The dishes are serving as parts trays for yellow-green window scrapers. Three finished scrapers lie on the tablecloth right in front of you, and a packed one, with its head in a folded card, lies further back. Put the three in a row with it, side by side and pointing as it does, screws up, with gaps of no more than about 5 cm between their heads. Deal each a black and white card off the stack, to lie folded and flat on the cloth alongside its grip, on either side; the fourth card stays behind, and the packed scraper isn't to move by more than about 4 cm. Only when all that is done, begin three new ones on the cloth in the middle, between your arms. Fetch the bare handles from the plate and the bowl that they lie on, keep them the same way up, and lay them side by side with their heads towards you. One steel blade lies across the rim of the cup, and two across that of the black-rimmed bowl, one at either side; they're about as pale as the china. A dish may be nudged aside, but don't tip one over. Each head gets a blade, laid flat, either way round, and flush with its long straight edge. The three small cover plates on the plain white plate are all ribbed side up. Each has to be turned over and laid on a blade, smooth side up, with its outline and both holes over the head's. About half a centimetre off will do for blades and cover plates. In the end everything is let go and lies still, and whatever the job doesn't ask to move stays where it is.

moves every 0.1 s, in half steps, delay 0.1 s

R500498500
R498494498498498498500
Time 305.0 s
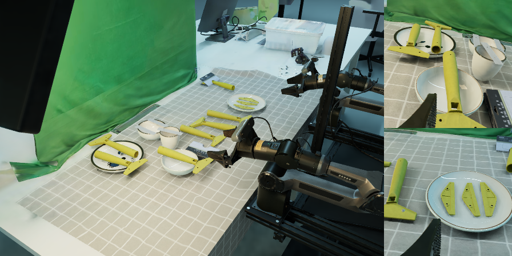C531 R599649592416532543544495590099 L518648478420520556553482583100

R496486496494498496500
R492476494490496494500
R486464492488494490500
R480456490486492488500
R474450491484492486500
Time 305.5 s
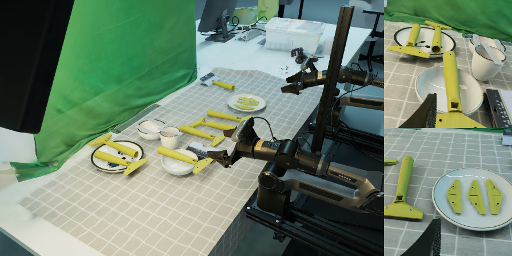C531 R597646591416540538541499591099 L518648478420520556553482583100

R468448491482492484500
R458448491482492482500
R448450491480492480500
R438452489478494479500
R426456490477494477500
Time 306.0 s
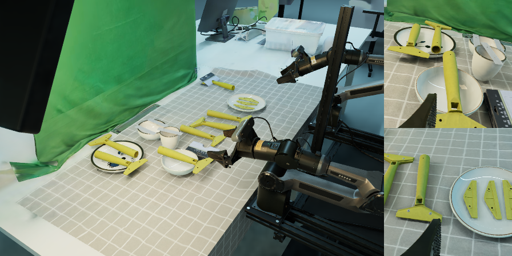C531 R586635588422557524536509593099 L518648478420520556553482583100

R416462490479496474500
R408472488483496472500
R400482482485496470500
R393494476487498470500
R389506472489500470500
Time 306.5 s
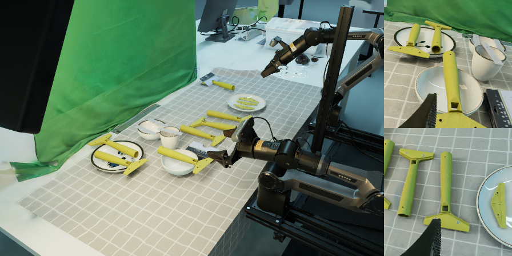C531 R568631585434573514535514593099 L518648478420520556553482583100

R389518467489502470500
R389532461491502470500
R393540454495502472500
R399550450497502474500
R407556448499504474500
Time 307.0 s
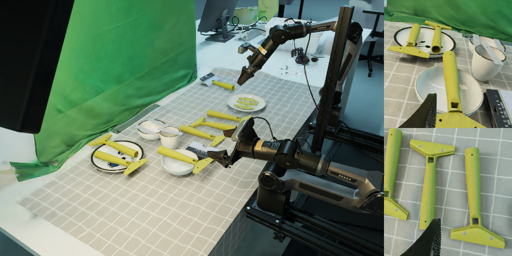C531 R545640577452587509538511592099 L518648478420520556553482583100

R417560448501504476500
R427562450504504478500
R437562451506504482500
R447560455506504484500
R457552459506504488500
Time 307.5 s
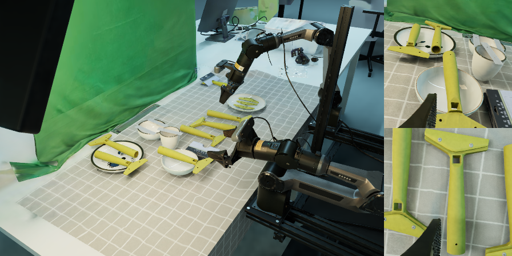C531 R529656565468594512542503591099 L518648478420520556553482583100

R467544467504502490500
R475532477504502492500
R484518486
R490506494
R494498500
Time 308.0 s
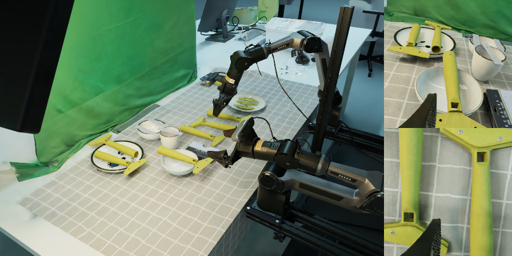C531 R525662560473595513543500590099 L518648478420520556553482583100

R496496500
R496496502
R496496502
R496496502
R496496502
R496496502
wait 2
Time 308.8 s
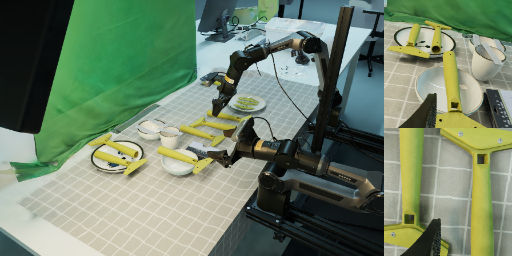C531 R525661561472595514543500590099 L518648478420520556553482583100

hold
hold
hold
R500516498500500500460
R500532498500500500460
R500556496500500502468
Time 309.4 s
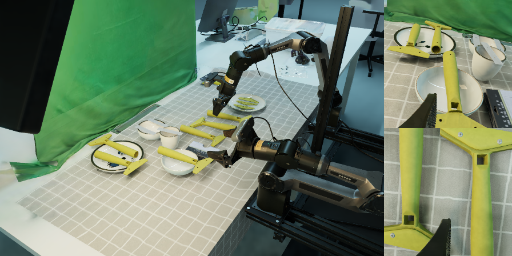C531 R525663561473595514543499590061 L518648478420520556553482583100

R500568496500498502488
R498564496
R498554498
R498544498
R498538498
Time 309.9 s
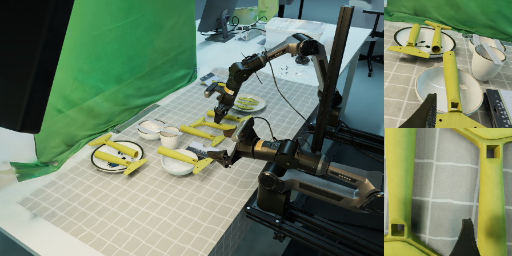C531 R525674560472595514543499590053 L518648478420520556553482583100

R498528498
R500524498
R500522498
R502524498
R502520498
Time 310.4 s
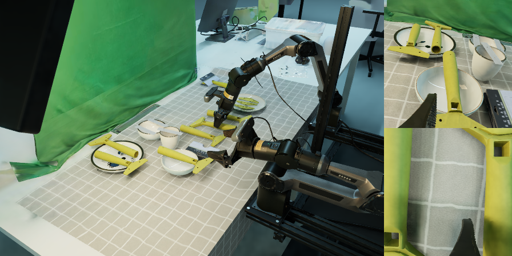C531 R525678560472595514543499590053 L518648478420520556553482583100

R502520500
R502520500
R502518500
R502512500
R502508500
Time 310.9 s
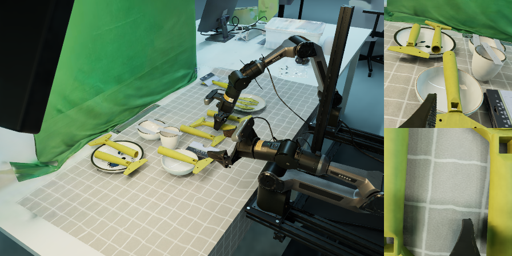C531 R525680560472595514543499590053 L518648478420520556553482583100

R502506500
R502506500
R502506500
R502506500
R502506500
R502506500
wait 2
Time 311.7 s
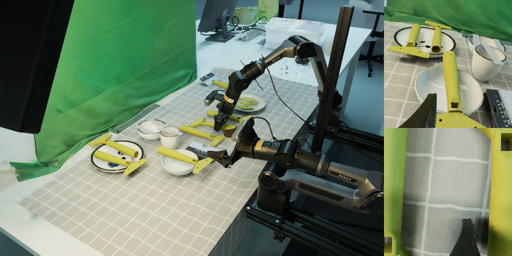C531 R525681560472595514542499591053 L518648478420520556553482583100

hold
hold
R500500500500500500462
R500500500500500500462
R500500500500500500478
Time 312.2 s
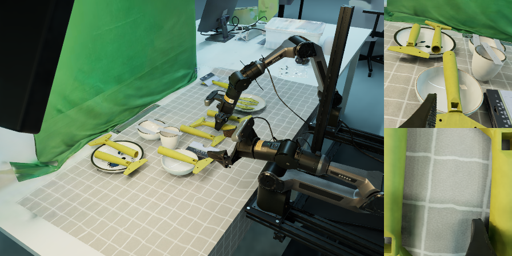C531 R525681560472595514542499591026 L518648478420520556553482583100

R500500500500500500490
R500500500500500500490
R500500500500500500491
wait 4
R500480500
R500460500
R499438524500498502490
R495416548500496506490
R494424570
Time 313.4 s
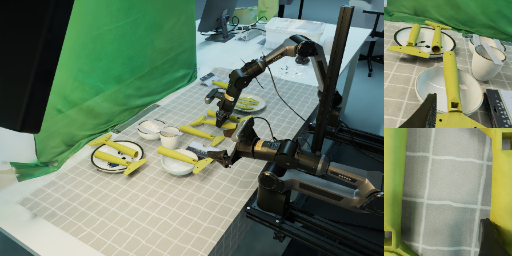C531 R525674564471595514541499591026 L518648478420520556553482583100

R492444584500500502490
R494462586
R496472584498504498490
R496476584498504498490
R494476584498506500490
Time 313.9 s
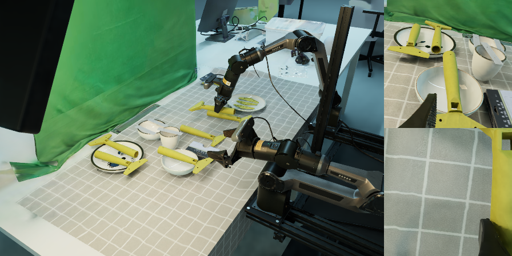C531 R524669583472595515543498590026 L518648478420520556553482583100

R494482584
R494488584498504498490
R494492584498504498490
R496492586
R496492586498504500490
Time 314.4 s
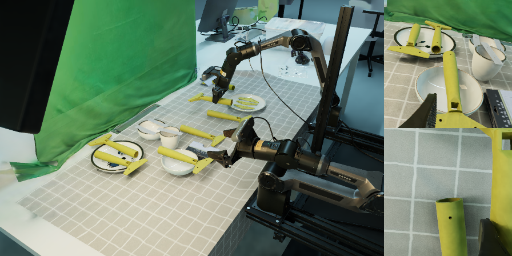C531 R524669601474595516546498589026 L518648478420520556553482583100

R494492586
R494490584
R494490584500502502490
R494490584
R494492584
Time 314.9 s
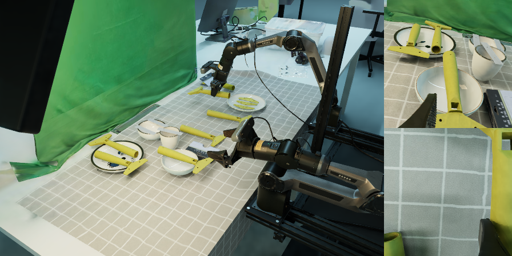C531 R523669619474595517548497588026 L518648478420520556553482583100

R494494586500500504490
R494494584
R494500584500496504490
R494504582500494504490
R496506576500494504490
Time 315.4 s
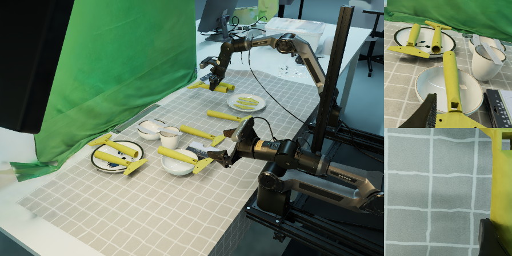C531 R522672638473594518547497588026 L518648478420520556553482583100

R495500552498494504490
R495504538498494502490
R495508530498492502490
R495510528498492502490
R497510524498494502490
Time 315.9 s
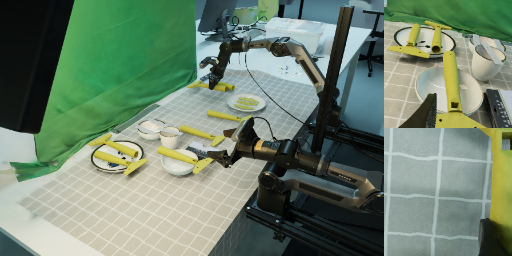C531 R522676646472595516543497590026 L518648478420520556553482583100

R496508516498496502490
R494504508498496502490
R494502504
R494502502498496502490
R492502504
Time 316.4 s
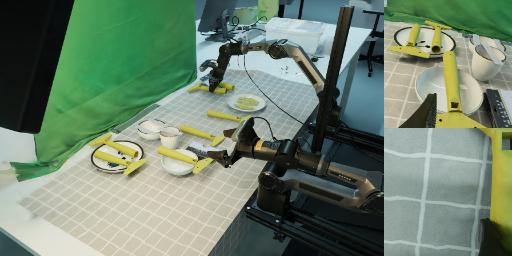C531 R523680647473595515541497591026 L518648478420520556553482583100

R492504504
R492498504
R494496504
R494496502
R496496502
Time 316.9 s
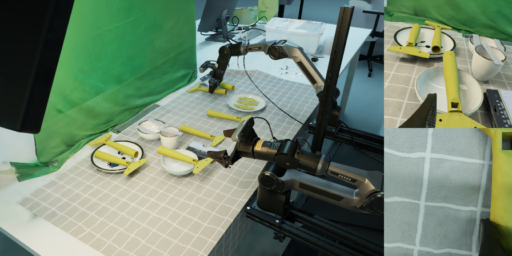C531 R522681647473595515541497591026 L518648478420520556553482583100

R496496502
R496496502
R496496502
R496496502
R496496502
R496496502
R496496502
R496496502
R496496502
R496496502
R496496502
R496496502
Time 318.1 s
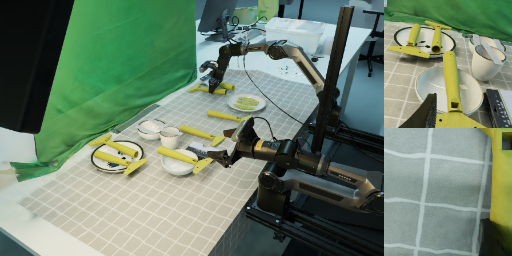C531 R522681647472595514541498591026 L518648478420520556553482583100

R496496502
R496496502
R498496502 L500498502
R498496500 L502494504500502496500
R498496500 L504486510500506492500
R498496500 L504476518500508488500
R498496500 L505468524502510484500
